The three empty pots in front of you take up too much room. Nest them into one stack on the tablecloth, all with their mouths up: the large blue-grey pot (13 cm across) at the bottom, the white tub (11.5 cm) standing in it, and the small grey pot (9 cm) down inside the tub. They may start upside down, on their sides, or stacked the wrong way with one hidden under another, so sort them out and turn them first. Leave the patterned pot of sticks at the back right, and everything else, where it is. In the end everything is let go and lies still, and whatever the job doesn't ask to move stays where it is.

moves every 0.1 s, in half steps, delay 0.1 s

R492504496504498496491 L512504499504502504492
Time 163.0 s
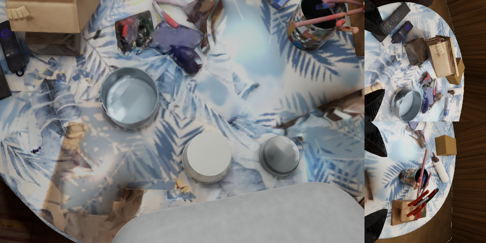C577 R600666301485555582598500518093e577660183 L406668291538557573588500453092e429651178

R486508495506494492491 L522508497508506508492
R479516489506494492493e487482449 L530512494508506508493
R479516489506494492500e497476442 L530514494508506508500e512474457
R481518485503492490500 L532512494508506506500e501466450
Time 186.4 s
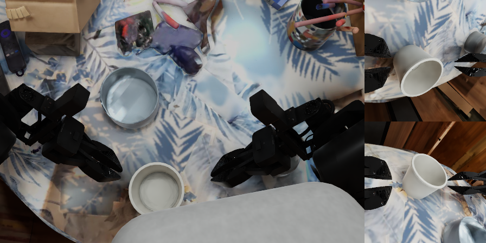C577 R519705265427560469507552585011e605652215 L469708267567561458494448415015e389630228

R530492506498502500500 L494482498508500498500
R520496503 L496488498
R520498503498500500500 L500488498504500500500
R524496503496498500500 L504482500
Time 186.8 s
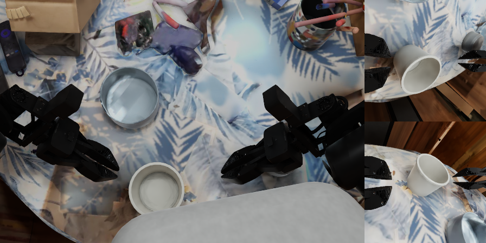C577 R524704266426560469507553584011e608651215 L468705268568562461494452413015e387626227

R531496508494500500500 L502480500504500500500
R529496510 L502482502506498500500
R531496508496502500500 L502482498e493490488
R530496506494500500500 L504480498504500500500e493492490
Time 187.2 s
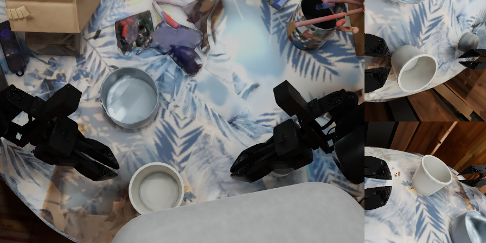C577 R530704267426559466507556583011e610649216 L468702268568563463495454411015e385623226

R531496508 L504482500506500500500
R529496508496500500500 L504482500
R530496506 L504484500504498500509
R531496508496500500500 L508488502506496500509
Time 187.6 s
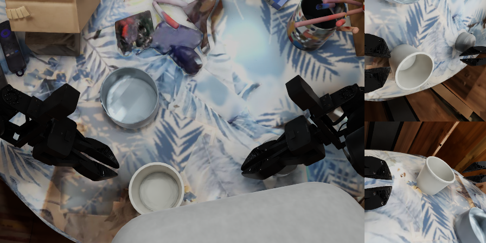C577 R535703268426557464507559581011e612647217 L469698268569564466495457410016e384621225

R531496508494500500500e523478515 L508490500506498502507
R529496508e523476515 L508488500506498500500
R533500508496500500500 L508488500506498500500
R528498506494500500500 L508490500506498500500
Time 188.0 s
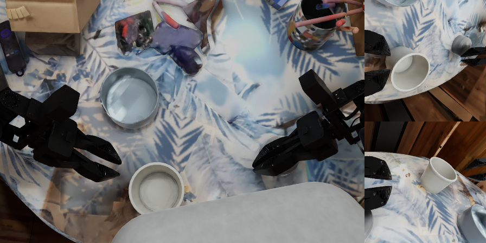C577 R541703269426556462506561579011e616644219 L471696269569566470498461408023e382619224

R530498506 L510488499504498500500
R528496506496500500500 L510488499504496500500
R528498506494502500500e519476515 L510492499506496500509
R529498508e521474517 L510496499506498502509
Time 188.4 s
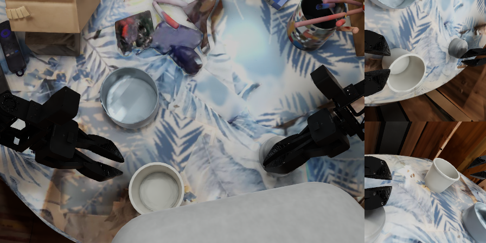C577 R547702270426554461506564576011e617642221 L472694270570567475500465406024e382616223

R534500506496500500500 L510496499506498500507
R530498504494498500500 L510494501506498500500
R528500506494500500500 L510496499506498500500
R529500508 L512496499506496500500
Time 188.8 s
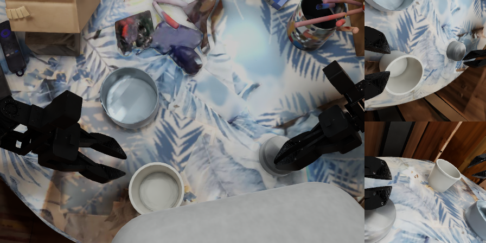C577 R553702272426553459506567574011e620638223 L474694271570568479502469405032e381615222

R530500506496500500500e515476515 L512496499506496500500
R530498506494500500500e517474521 L512494499506498500500
R533502508 L512496499506498500508
R528504506494500500500 L510498499506498500508e501506486
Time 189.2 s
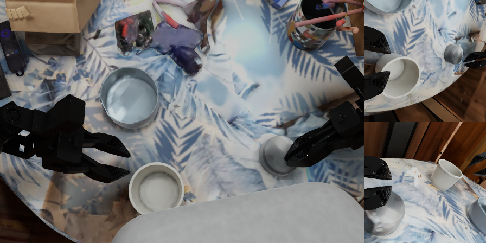C577 R559702273425551457506569572011e622635226 L476693271571569484505473404033e381615221

R528504506494500500500 L510498499506496500506e501508484
R529506508e505486518 L512498499506496500500
R526506507496500500500e507482520 L512498499506496500500
R532506504494500498500 L512498501508496500500
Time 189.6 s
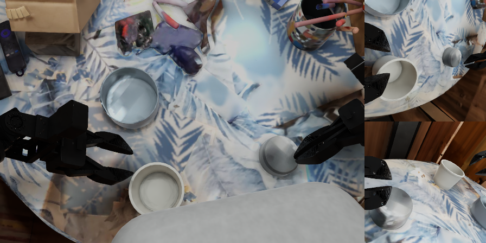C577 R564703274425549456506571570011e622633228 L478693272571570490508478403039e381616219

R528504504494500500500 L512500499508498500500
R522504507 L512498497506498500500
R516508505 L512500499
R512512503498500500500e499488520 L510502499504498500500
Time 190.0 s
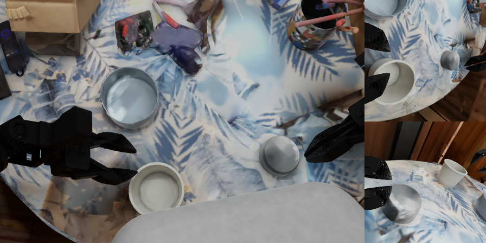C577 R570704275425548454506573568011e622632231 L480693272571570494510482402039e381616217

R512512503e499488522 L508504502
R516512503496500500500 L508502498504498500500
R512510503 L508502500
R508510502 L508502498504498500500
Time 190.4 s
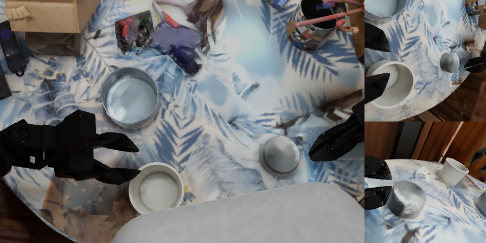C577 R573707276425547454506575566011e622631234 L481694273571571497512485402039e381617216

R508508502e499490516 L508502500
R506506502498498500500e499488518 L508502498
R510506501 L506502500502500500500
R506506502 L504500502504498500500
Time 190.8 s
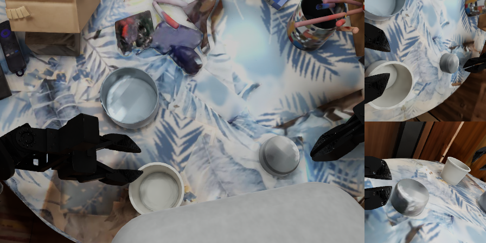C577 R575708276425547453506575566011e621630236 L482695273571571499512487402039e382618216

R504506502 L506500500
R504504502 L506500498
R504504502498500500500e499490514 L506500500502500498500
R504506500e499490516 L506500502
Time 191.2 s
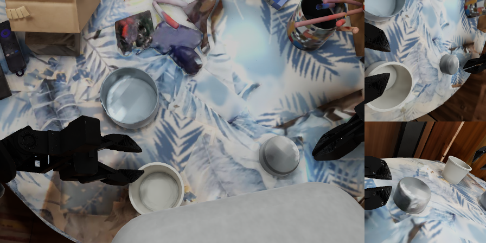C577 R576710276425546453505576565011e620630237 L483695273571571501513488402039e382618215

R508506500 L504502500502498500500
R508504502 L504502500
R504504502 L504500498502500500500
R502506502498500502500 L506500498504500500500
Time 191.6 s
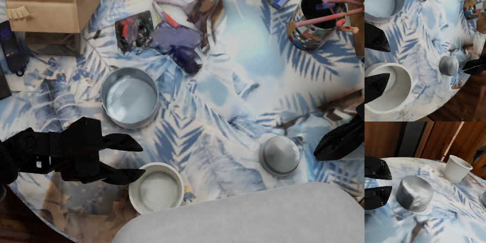C577 R577711276425546453506576565011e620629239 L483696274571571503514489402039e382619215

R504506502 L506500500
R504504502e497492514 L506500498
Re501488512 L504498498
hold
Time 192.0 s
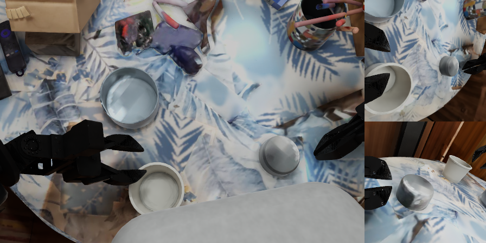C577 R578712277425545452505577564011e619630241 L483696273571571504515491402039e382619214

hold
hold
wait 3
L506508500
L510516499
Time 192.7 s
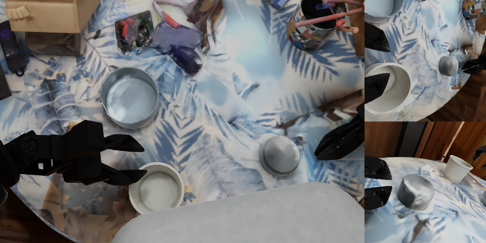C577 R578712277425545452505577564011e619629242 L484696273571571504514491401039e382619214

L510520499
L508520500
L508518500
L506516500
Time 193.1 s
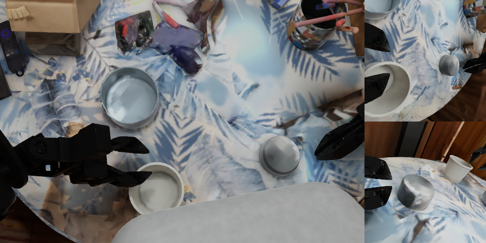C577 R578712277425545452505577564011e619629242 L486699273571570504514491401039e384622215

L504516500
L504514502
L504512502500498500488
L502512502500498500488
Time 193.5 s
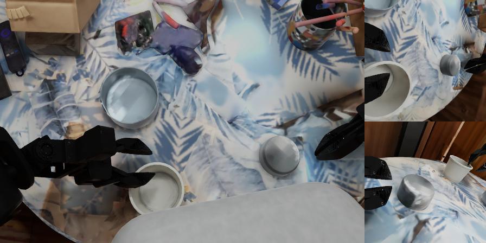C577 R578712277425545452505577564011e619629242 L488701273571570504514491401038e385625214

L502512500500498500490
L504510502
L504508502
L502508502
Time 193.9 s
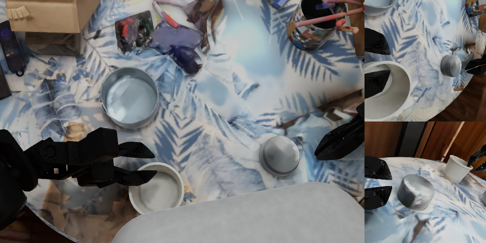C577 R578712277425545452505577564011e619629242 L488703272571570505515491402027e386626214

L502510502
L502510502
L502510502
L502508502
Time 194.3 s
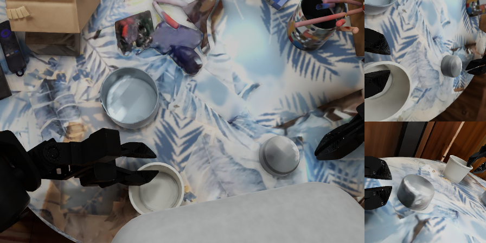C577 R578712277425545452505577564011e619629242 L489705273571570505515491402027e386627214

L502508500500500500486
L502508500500500500486
L502510500498500500490
L502506502
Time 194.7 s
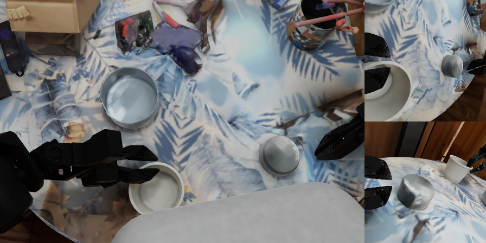C577 R578712277425545452505577564011e619629242 L490706272571570505515491402016e387628214

L500504502500500502486
L498504502500500502486
L500502500500500500492
L498500500500500500495
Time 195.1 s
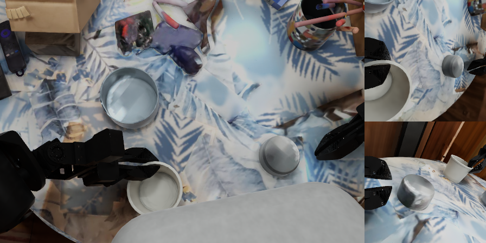C577 R578712277425545452505577564011e619629242 L490706273571570504515491402006e387629214

L498502500500500500495
L498502500500500500495
hold
hold
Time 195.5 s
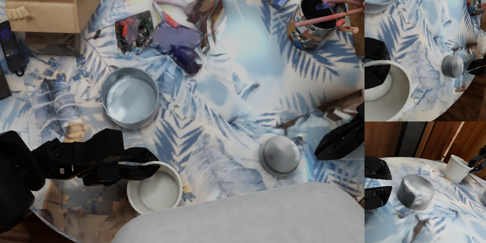C577 R578712277425545452505577564011e619629242 L490706273571570505515491402006e387629214

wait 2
L498490502
L496478504
L500468506
L500466506
L500466506
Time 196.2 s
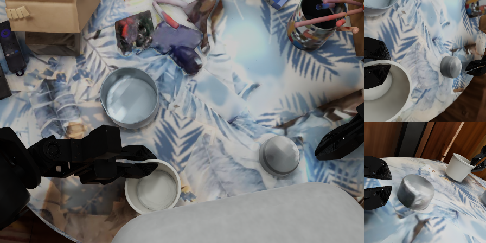C577 R578712277425545452505577564011e619629242 L489703273571570504515491402006e386627215

L500466508
L500466506
L500470506
L498472508
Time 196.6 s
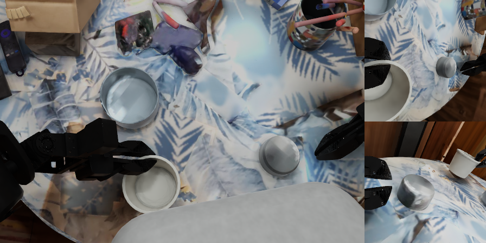C577 R578712277425545452505577564011e619629242 L489697275571570505515491402006e385625216

L498470508
L499468512
L499468512e500502504
L499468514e502502504
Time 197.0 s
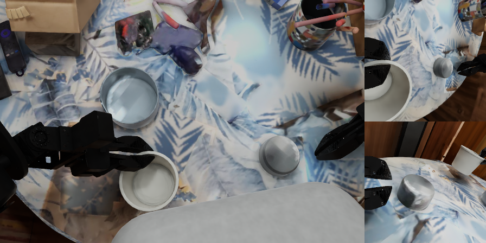C577 R578712277425545452505577564011e619629242 L488692276571571504515490402006e384623217

L501466514
L501466514
L499468512
L500480508
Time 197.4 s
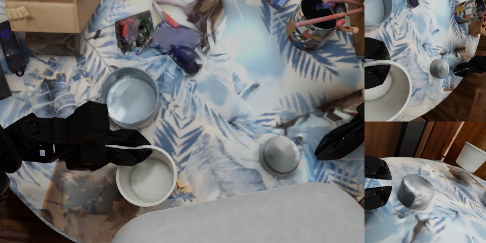C577 R578712277425545452505577564011e619629242 L487686278571570504515490402006e384623217

L502490504
L502496500
L504496500
L504496498
L504496498
hold
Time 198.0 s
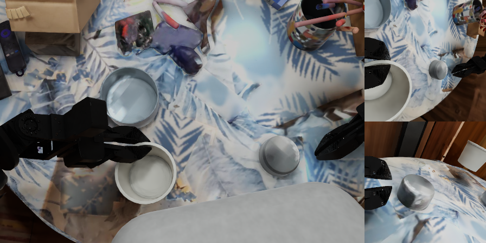C577 R578712277425545452505577564011e619629242 L487685279571570505515491402006e384623218

hold
hold
L497498512500498500495
L491496525
L488496531500496502495
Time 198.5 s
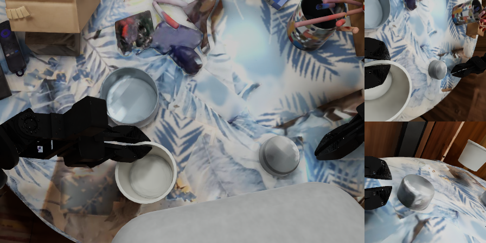C577 R578712277425545452505577564011e619629242 L487684280571570505515491402006e384623219

L488498531500494502495
L492496531500494500495
L490498531500494500495
L491498527
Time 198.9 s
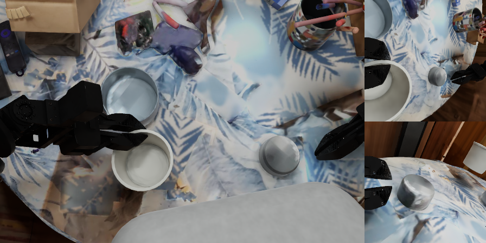C577 R578712277425545452505577564011e619629242 L485683286570571507519491402006e385624221

L491498525500496502495
L489498527500494502495
L490498531
L490500533500494500495
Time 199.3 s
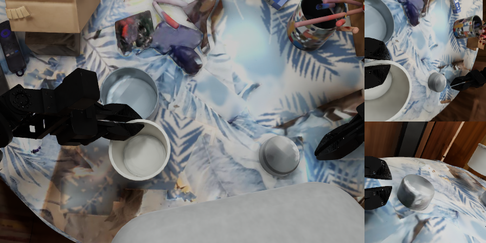C577 R578712277425545452505577564011e619629242 L483683291569571509521492403006e385625223

L490498531
L490498531500494500495
L489498527
L491500525500496502495
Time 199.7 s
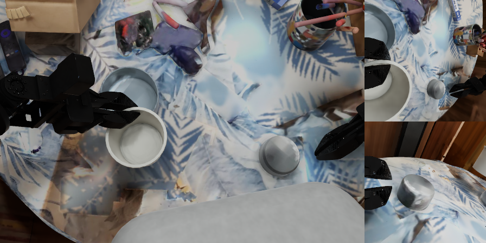C577 R578712277425545452505577564011e619629242 L481682297569572512525492403006e386626225

L489500527500496502495
L490500531500494500495
L488500533e511514509
L490500531500496500495
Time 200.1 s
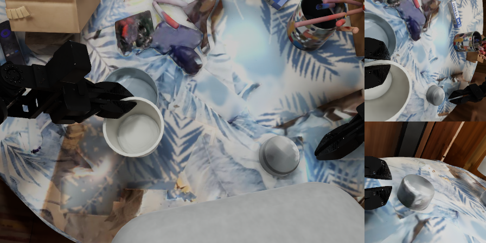C577 R578712277425545452505577564011e619629242 L479682302568572514527492404006e387627227

L490500531500494502495
L491500525
L491500527500496500495
L490502529500494500495
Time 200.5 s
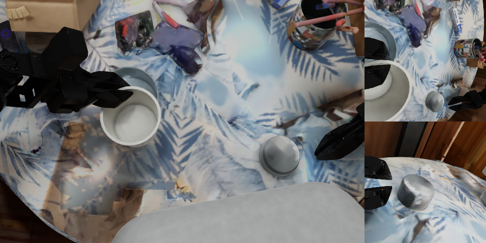C577 R578712277425545452505577564011e619629242 L478681307567573515530492405006e389629230

L488504531
L490502531500496502495
L490502531500494502495
L491500527
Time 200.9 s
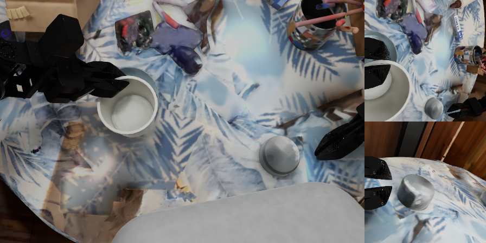C577 R578712277425545452505577564011e619629242 L475682313566573517533492406006e390629232

L491502525500496500495
L495502516
L495504514
L495506516500498500495
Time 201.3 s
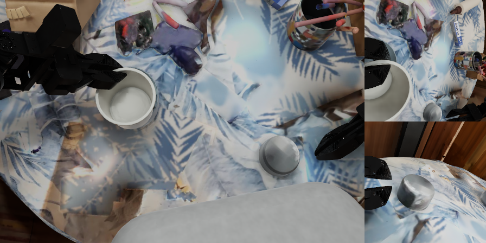C577 R578712277425545452505577564011e619629242 L474682317566573519535492407006e391630234

L493504518
L495504516500496500495
L495504516
L495504514
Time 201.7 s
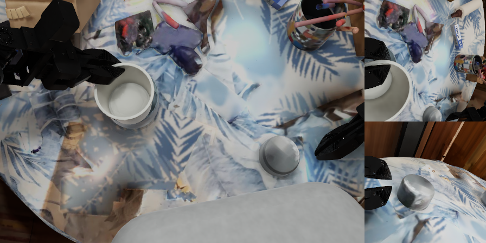C577 R578712277425545452505577564011e619629242 L473682319565573520537492407006e391630236

L495504512
L497504510502498500495
L499504510
L497504510
